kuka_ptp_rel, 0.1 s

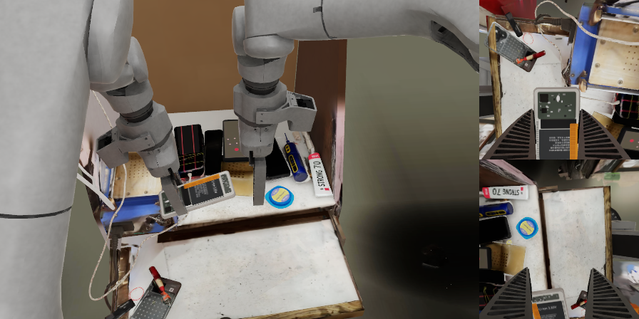R joints 40 -8 -125 -85 -107 52 -51, 495 1 251, 0 3 -100, -100 0 0, 94. L joints -56 -14 -171 -100 64 11 46, 503 164 206, 1 -17 -99, 99 17 -2, 69. Camera -64 49 906, 69 -2 -73, -5 -100 -2

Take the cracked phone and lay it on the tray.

R: GRIP(95.4)
L: PTP_REL {A1 -0.09, A2 0.05, A3 0.06, A4 -0.23, A5 0.66, A6 0.78, A7 -0.23}
L: GRIP(63.2)
